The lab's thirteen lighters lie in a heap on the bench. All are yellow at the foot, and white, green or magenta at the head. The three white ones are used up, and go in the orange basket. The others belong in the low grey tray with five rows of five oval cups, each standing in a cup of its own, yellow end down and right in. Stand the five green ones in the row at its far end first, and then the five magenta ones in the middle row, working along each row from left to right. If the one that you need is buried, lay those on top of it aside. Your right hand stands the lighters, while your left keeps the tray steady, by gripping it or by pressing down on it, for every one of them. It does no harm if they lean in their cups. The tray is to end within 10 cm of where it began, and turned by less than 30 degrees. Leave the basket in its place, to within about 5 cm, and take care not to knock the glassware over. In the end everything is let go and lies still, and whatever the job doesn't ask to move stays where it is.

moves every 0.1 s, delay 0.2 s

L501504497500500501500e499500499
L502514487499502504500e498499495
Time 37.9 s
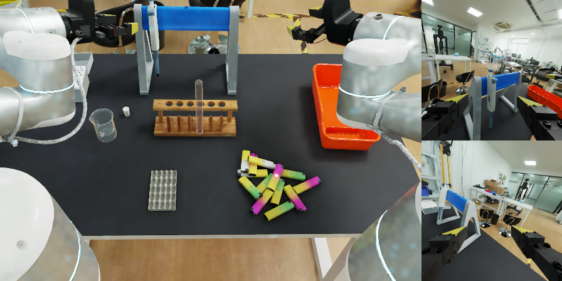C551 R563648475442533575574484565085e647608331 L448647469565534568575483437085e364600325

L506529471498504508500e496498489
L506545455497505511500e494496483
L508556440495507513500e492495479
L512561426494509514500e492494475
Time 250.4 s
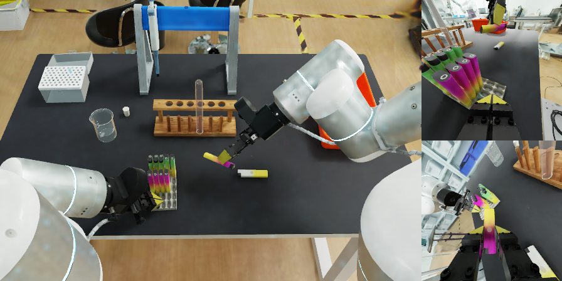C551 R509694391427561469534572560020e628573353 L472713373563571532544501410000e358608305

R484505497480519496490e504519503
R484505496480519497490e503520503
R484505497480520497490e502520503
R484505495478520497490e502520503
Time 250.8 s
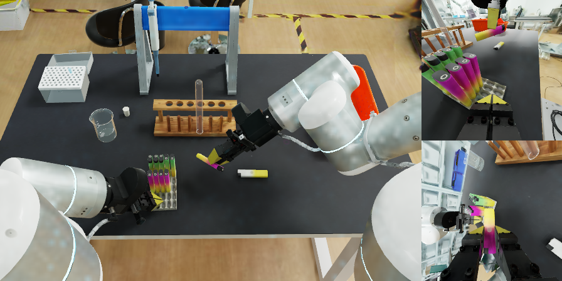C551 R504696391422558475552581526020e630580353 L472713373563571532544501410000e358608305

R483504494478519497490e501520503
R484504495478519497490e501520503
R484504493477518498490e500520503
R485504493477518498490e500520503
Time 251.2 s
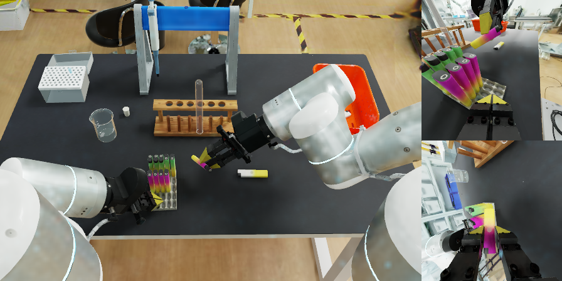C551 R498698391418555482557580483020e631588354 L472713373563571532544501410000e358608305

R486505493478518498490e499520503
R486504492478517498490e499519503
R485503491478516498490e498519503
R486503492479515499490e498518503
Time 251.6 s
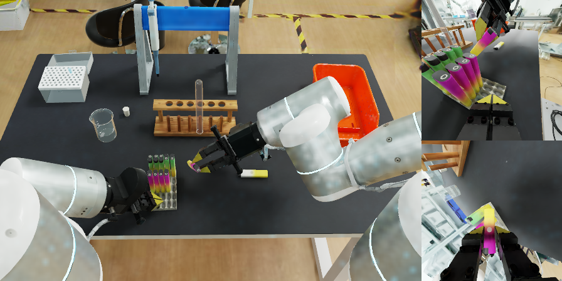C551 R493699390416552488549566443020e631596355 L472713373563571532544501410000e358608305

R487503492480514499490e498517502
R488503492480514499490e497516502
R489502492481513499490e497515502
R489501491482512499490e497514502
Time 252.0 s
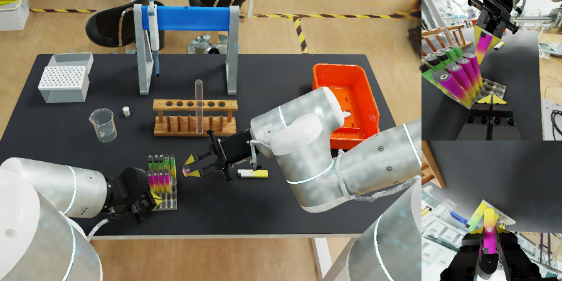C551 R488700388414550492533543416020e631603356 L472713373563571532544501410000e358608305

R490501492484510499490e497513502
R491502493485509499490e497512502
R493502495488509499490e497510502
R494502495489508499490e497509502
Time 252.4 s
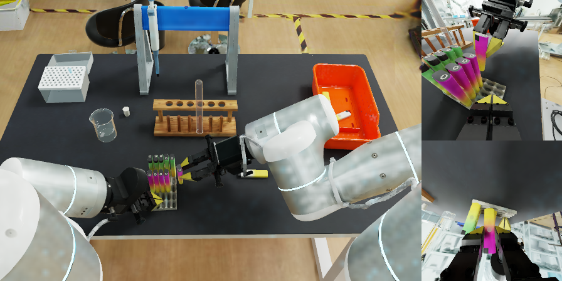C551 R484701386413550494517518403020e630609356 L472713373563571532544501410000e358608305

R492499493490506500490e497507502
R495500496493504500490e498506501
R496500497495503500490e498504501
R498501498497502500490e499502501
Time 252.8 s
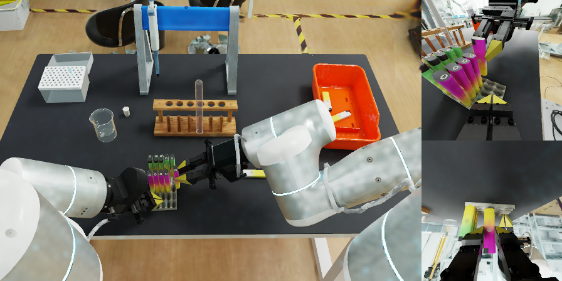C551 R482701384413550496507503400020e629612356 L472713373563571532544501410000e358608305

R499500499e499501501
R498499499
hold
hold
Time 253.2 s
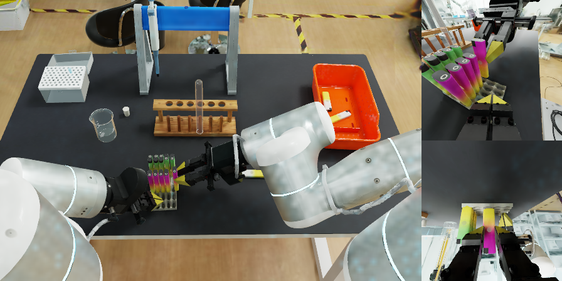C551 R482702384413549496504499400020e629613356 L472713373563571532544501410000e358608305

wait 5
R499501501
R498502502501500500490
R497503502502500501490
R497503502
R500503501
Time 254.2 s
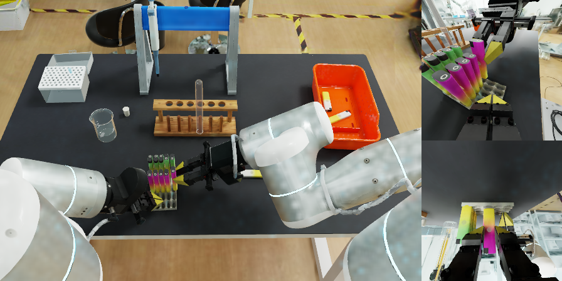C551 R481702384413549496504500400020e628614357 L472713373563571532544501410000e358608305

R502502501
hold
hold
hold
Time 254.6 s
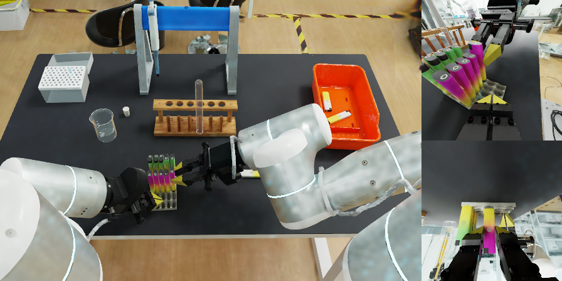C551 R480703384413549497504501400020e628616357 L472713373563571532544501410000e358608305

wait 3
R500501500
R499501500
R499501500
R499502500
R500502500
R500502500
R500502500
R499502500
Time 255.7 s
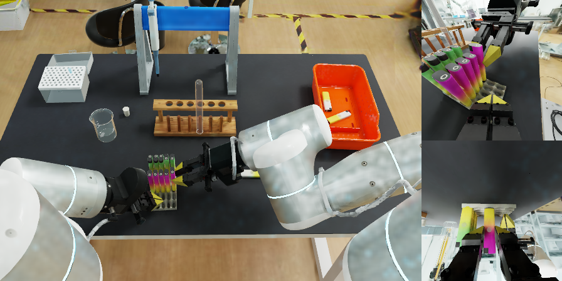C551 R480703384413549497504501400020e628616356 L472713373563571532544501410000e358608305

R499502500
R500503500
R500503500
R500504499
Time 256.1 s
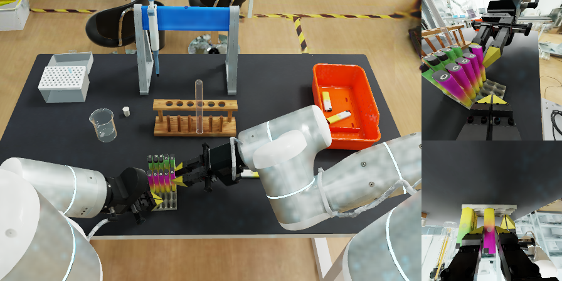C551 R480704384413549497504501400020e628617356 L472713373563571532544501410000e358608305

R500504499
R500504500
R500502500
hold
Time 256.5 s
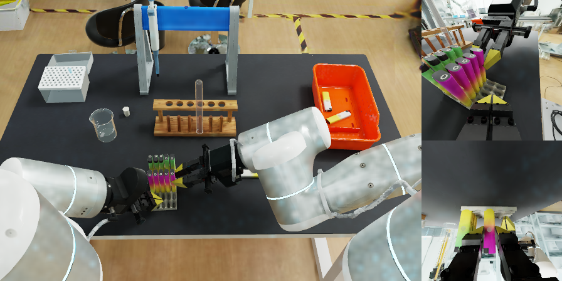C551 R480705384413549497504501400020e628618356 L472713373563571532544501410000e358608305

hold
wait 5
R500500500500500500514
R500500500500500500509
R500500500500500500506
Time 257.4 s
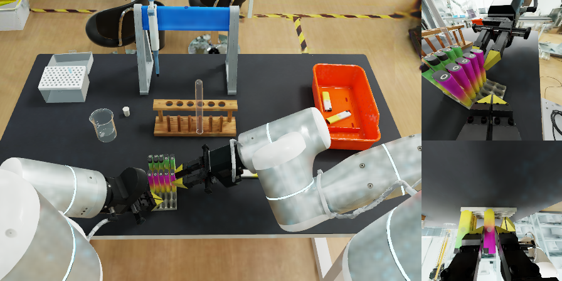C551 R480705384413549497504501400022e628618356 L472713373563571532544501410000e358608305

hold
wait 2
R505497501
R510494501
R510494501
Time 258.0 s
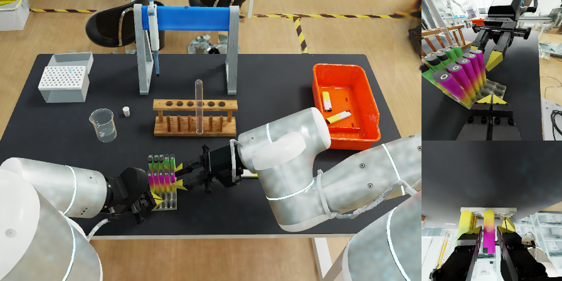C551 R481705384413549497504501400029e628617356 L472713373563571532544501410000e358608305

R511488501
R514482500
R516472501501500500513
R513464501501500501513
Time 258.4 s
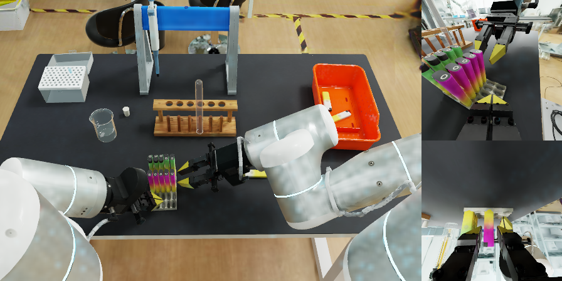C551 R485703384413549496505501400029e631613354 L472713373563571532544501410000e358608305

R506473501500500501508
R501487501
R498495500
R499497499
